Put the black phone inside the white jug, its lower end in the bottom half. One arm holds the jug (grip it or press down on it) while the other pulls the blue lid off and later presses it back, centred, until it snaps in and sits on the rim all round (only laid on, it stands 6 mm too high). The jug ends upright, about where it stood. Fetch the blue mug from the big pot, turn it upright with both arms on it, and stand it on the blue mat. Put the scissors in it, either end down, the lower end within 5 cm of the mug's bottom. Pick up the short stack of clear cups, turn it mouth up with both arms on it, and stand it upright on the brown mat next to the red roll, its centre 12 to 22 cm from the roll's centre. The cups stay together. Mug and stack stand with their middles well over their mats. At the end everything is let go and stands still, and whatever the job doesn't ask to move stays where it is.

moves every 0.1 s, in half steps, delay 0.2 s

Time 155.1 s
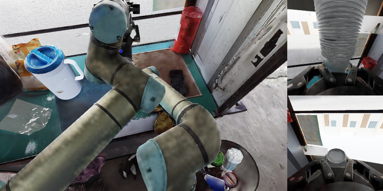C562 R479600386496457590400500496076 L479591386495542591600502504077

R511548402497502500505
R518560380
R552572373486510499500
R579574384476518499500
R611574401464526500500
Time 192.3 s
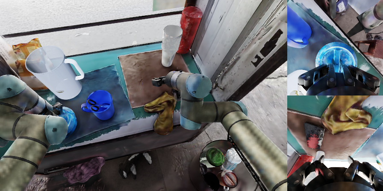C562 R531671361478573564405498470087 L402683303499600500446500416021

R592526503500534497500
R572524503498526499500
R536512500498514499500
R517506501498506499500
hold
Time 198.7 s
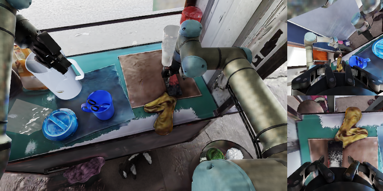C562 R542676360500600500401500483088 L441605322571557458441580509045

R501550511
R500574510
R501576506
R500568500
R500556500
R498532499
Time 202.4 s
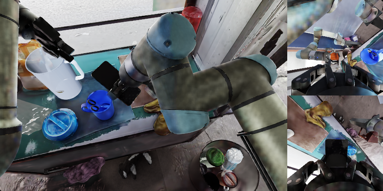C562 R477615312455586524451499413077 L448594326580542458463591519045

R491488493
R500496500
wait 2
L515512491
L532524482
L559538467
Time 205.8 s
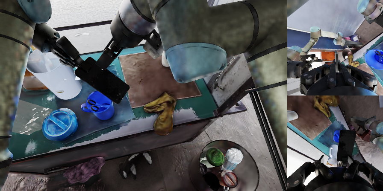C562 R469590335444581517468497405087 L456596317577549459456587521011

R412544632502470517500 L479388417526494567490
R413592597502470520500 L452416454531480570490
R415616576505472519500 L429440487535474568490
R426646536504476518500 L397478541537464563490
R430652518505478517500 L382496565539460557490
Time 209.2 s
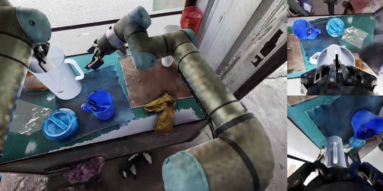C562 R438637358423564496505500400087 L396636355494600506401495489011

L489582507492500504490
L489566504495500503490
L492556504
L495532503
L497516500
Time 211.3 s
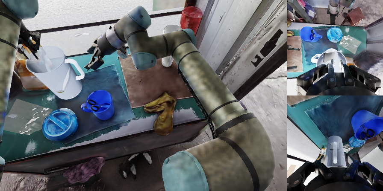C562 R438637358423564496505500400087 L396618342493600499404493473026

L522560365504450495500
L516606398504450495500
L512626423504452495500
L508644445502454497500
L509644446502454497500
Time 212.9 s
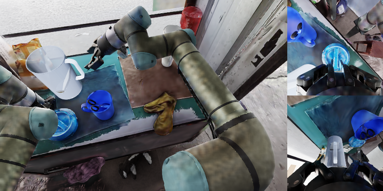C562 R438637358423564496505500400087 L402667303500600500447500416026

R440550499500500500463 L500580500500500500517
R433556498500500500479 L502590501498500499505
R441550497 L500580500
R456538498 L500560500
R478516498 L500530500
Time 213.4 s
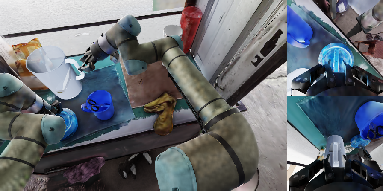C562 R427647358423564496505500400050 L402682303500600500447500416045

R490508500 L500514500
hold
hold
R500498500500500500460 L500500500499500502460
R500498500500500500460 L500500500499500502460
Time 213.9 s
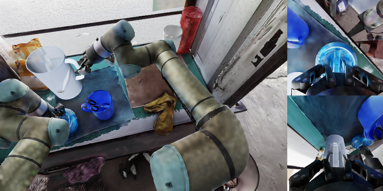C562 R424650358423564496505500400050 L402686303500600500447500415045

R500498500500500500460 L500500500500500500460
R500498500500500500467 L500500503500500500473
R500498500500500500478 L500500503500500500479
R500498500500500500479 L500500500500500500479
R500498500500500500479 L500472500500500500479
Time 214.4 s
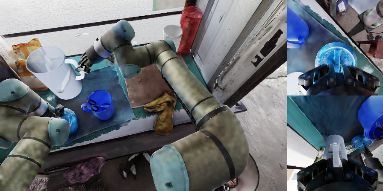C562 R424650358423564496505500400022 L402686303500600499447499415021

L500444500
L504396501
L507370501
L512346501
L512344501
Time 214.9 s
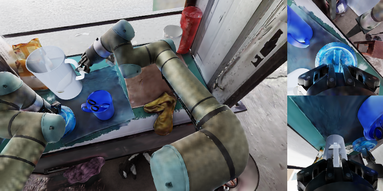C562 R424650358423564496505500400022 L403671303500600499447499415021

L514340501
L514340501
L511344511
L510348520
L498378564
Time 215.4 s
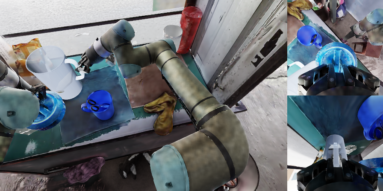C562 R424650358423564496505500400022 L405636303500600499447500415021

L488404603
L474454640
L469480649
L466502654
L467502655
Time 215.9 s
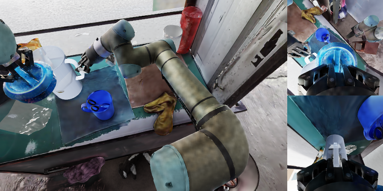C562 R424650358423564496505500400022 L402617326500600500447500415021

L471504640
L474504627
L482520580
L490534545
L497532510
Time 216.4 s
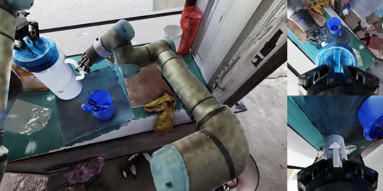C562 R424650358423564496505500400022 L396617356500600500447500416021

L496510505
hold
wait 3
L500522500
L500544500
L501558498
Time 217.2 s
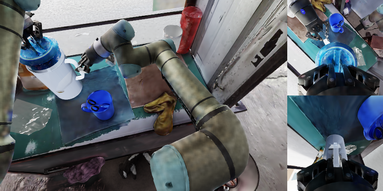C562 R424650358423564496505500400022 L396622358500600499447499415021

L501552498
L501540498
L498532499
L498516499
L498510499
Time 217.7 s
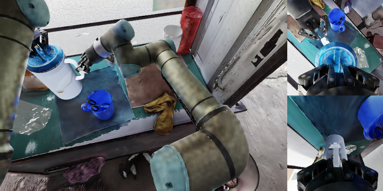C562 R424650358423564496505500400022 L396632357500600500446500416021

hold
hold
hold
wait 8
R502500501500502500529 L497502500500500500524
R502500501500502500529 L497502500500500500524
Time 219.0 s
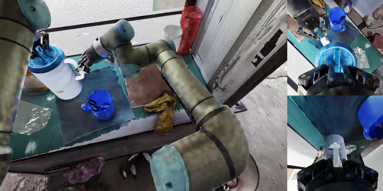C562 R424649358423564496505500400022 L396633357500600500446500416021

R520484503500500500529 L498478499500500500524
R540472504500500500520 L500452500500500500515
R565448505500500500507 L502418501
R574438503 L500408503
R564446502 L502418501
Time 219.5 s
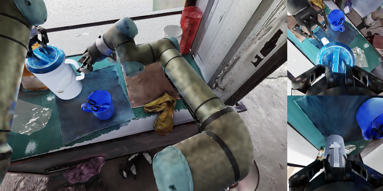C562 R431643358423564497504500400050 L396623357500600500447500416045

R547460502 L502440501
R522484502 L502474501
R512492501 L500490503
hold
hold
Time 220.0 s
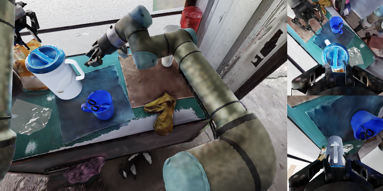C562 R439637359423564497504500400050 L396613357500600500447500415045

hold
hold
hold
hold
hold
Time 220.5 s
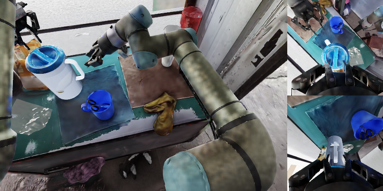C562 R439637359423564497504500400050 L396614357500600500447500415045

hold
hold
hold
hold
hold
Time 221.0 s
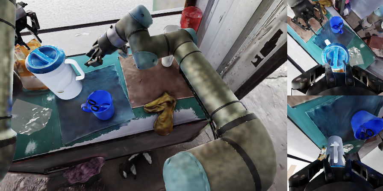C562 R439637359423564497504500400050 L396614357500600500447500415045

hold
hold
hold
hold
hold
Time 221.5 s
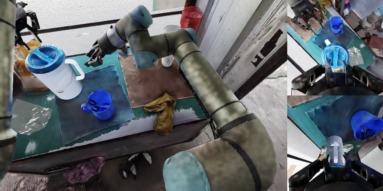C562 R439637359423564497504500400050 L396614357500600500447500415045

done
